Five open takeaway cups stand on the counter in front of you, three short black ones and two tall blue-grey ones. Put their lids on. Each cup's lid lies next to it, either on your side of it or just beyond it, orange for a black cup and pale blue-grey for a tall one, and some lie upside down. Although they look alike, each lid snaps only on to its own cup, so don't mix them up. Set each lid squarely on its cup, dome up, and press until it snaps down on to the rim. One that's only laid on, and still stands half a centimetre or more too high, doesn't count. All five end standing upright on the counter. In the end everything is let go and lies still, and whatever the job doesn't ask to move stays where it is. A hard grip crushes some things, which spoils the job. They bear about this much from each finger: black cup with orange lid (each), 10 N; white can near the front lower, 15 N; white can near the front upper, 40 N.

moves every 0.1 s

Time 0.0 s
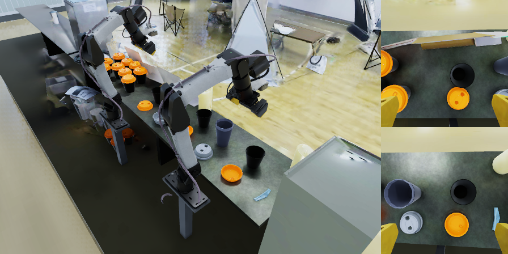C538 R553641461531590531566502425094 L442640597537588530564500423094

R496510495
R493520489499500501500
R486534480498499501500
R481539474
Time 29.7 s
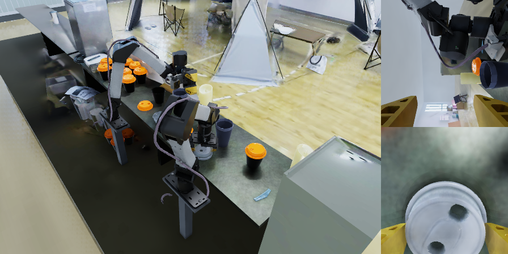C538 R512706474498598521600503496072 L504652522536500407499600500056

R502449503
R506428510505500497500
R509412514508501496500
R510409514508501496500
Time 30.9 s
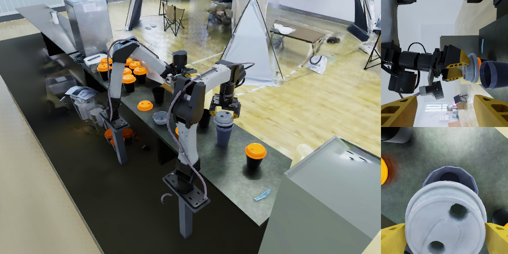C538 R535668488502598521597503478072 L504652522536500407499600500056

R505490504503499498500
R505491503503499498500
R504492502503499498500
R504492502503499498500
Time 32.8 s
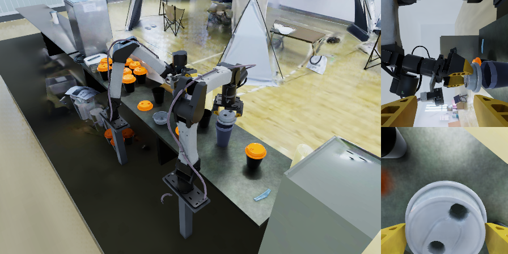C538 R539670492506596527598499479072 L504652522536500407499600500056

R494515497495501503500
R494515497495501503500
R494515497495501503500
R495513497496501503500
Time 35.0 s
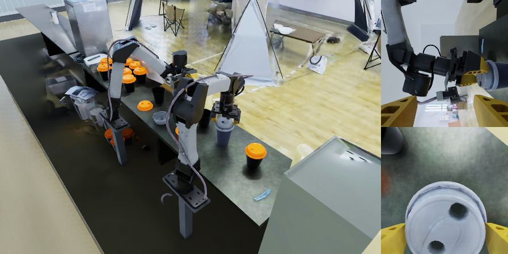C538 R537679493505596527598501478072 L504652522536500407499600500056

R497527488491500504500
R497527488491500504500
R498520490492500503500
R499513492493500503500
R500507494495500502500
R501500497496500501500
R501500497496500501500
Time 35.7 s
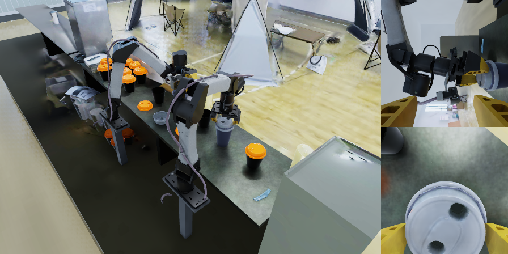C538 R537679493504596527598502478072 L504652522536500407499600500056

R501500497497500501500
R501501497
R501501497
R501501497
R501501498
R501500498
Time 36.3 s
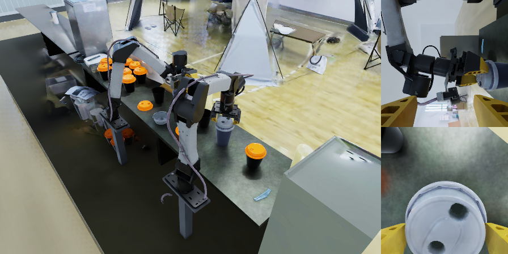C538 R537679492504597526598502478072 L504652522536500407499600500056

R501500498
R501500498
hold
hold
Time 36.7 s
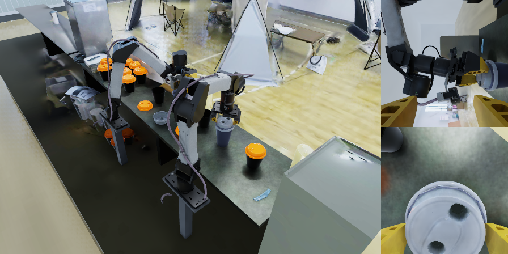C538 R537679492504597525598502478072 L504652522536500407499600500056

R500499500500500500523 L495500507500497500500
R500498500500500500523 L491500514500494500500
R501492503502500499512 L482501525500489500500
R501487504503500499500 L477502532500485500500
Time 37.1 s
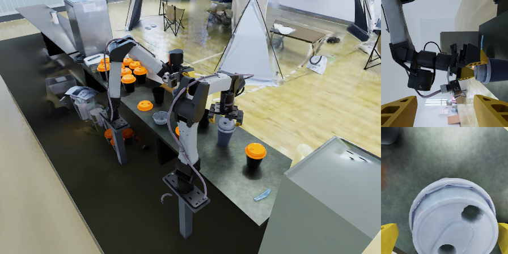C538 R536680490503598520597502478093 L500651528543500410499600499056

R500472504504500499500 L470502542500480500500
R500458505506500499500 L466502549500476499500
R480459512508499497500 L464503551501475499500
R457469517508498496500 L466504550500476500500
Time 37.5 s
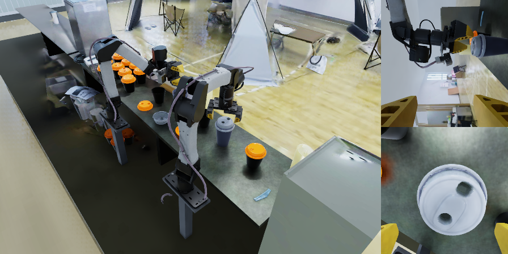C538 R532673490501598517598502480093 L488650544565500424500600500056

R434481518508498497500 L471505543500479500500
R427488515508500498500 L476507536499482501500
R433511510507503499500 L483508526499487501500
R441531510506504499500 L488507519499491502500
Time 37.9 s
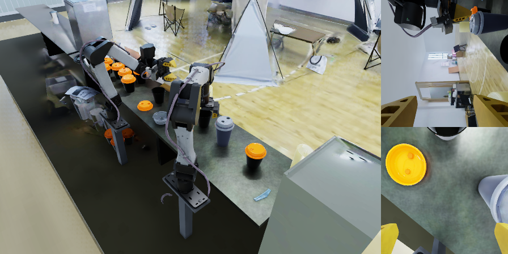C538 R508675495501598520599501490093 L480650556578499437501600500056

R448545507505505500500 L494507510498495502500
R451548506504505500500 L497507504499497501500
R462544507505505501500 L499507501
R471542508504505501500 L499507501
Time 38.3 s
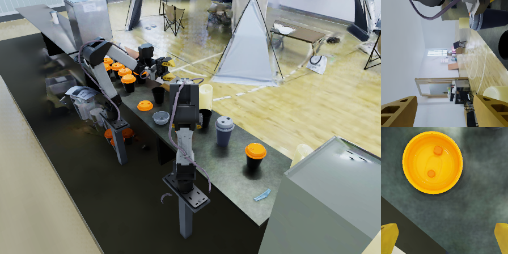C538 R492692496502598521600500491093 L479650557579500439501600500056

R485536508503505501500 L500506502
R492528506502504501500 L500506502
R497513506503504501500 L500505502
R497503505504503501500 L500504501
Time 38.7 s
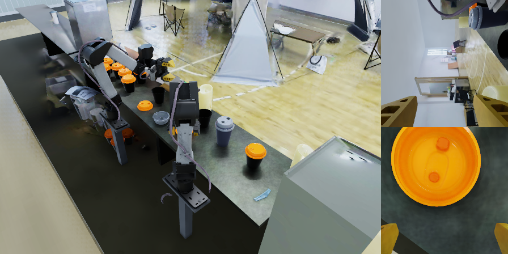C538 R490702497503598519599499488093 L479651557580500440501600500056

R496498506504502501500 L501503501
R496497506504501501500 L501502501
R496497506504501501500
R496497506505501501500
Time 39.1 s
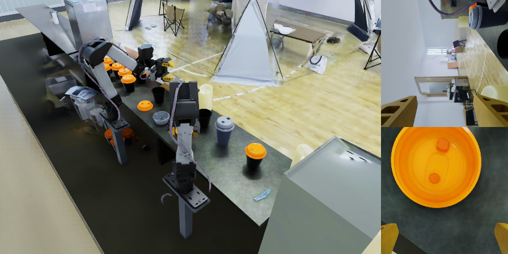C538 R490702498503598520599499487093 L479651557580500440500600500056

R497497504504501501500
R499498501
R499497501
R499496502
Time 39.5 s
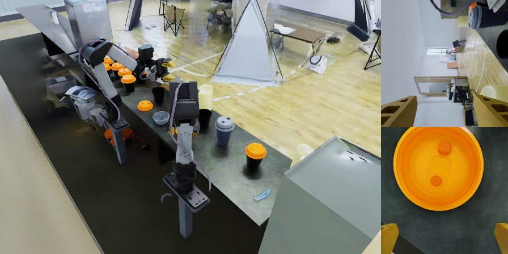C538 R490702498503598521599500487093 L479651557580500440500600499056

R499496501
R500496501
R500497501
hold
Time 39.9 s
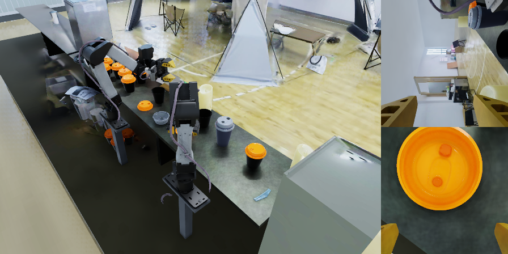C538 R489701498503597523599500486093 L479651558580500440500600499056

hold
hold
R498505513501499500500
R496510525502499501500
R498518521499500500500
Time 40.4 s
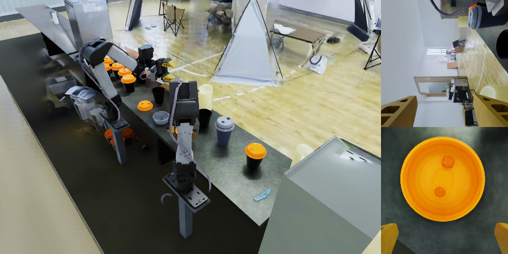C538 R489703502503597525599501486093 L479651558580500440500600499056

R501523514497500500500
R503513515
R504505517500501500500
R505502523
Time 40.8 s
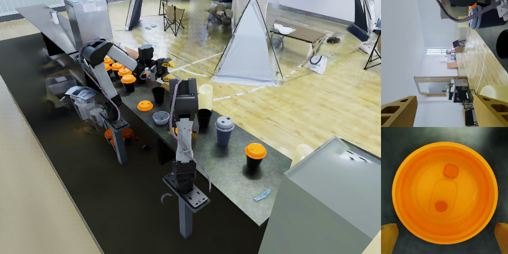C538 R489707505503597524599500486093 L479651558580500440500600499056

R505500528
R506501528
R506502526
R505501519499499500495
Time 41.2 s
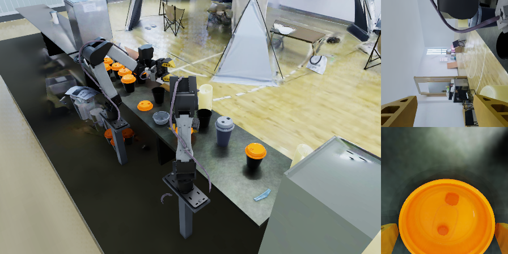C538 R490707512503597526599501485092 L479651558580500440500600499056

R504502512499499500495
R503502507499499500495
R503503505498499500495
R503503505498499500495
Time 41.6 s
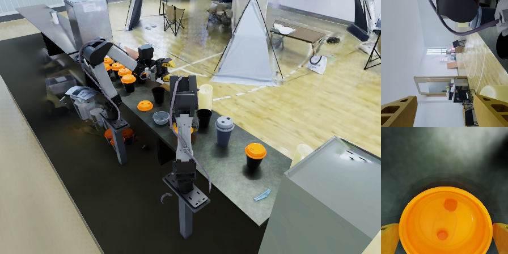C538 R490707513503597526599501485088 L479651558580500440500600499056

R503503505498499500495
R499506501498499500508
R496508495497498500500
R496508494497498500500
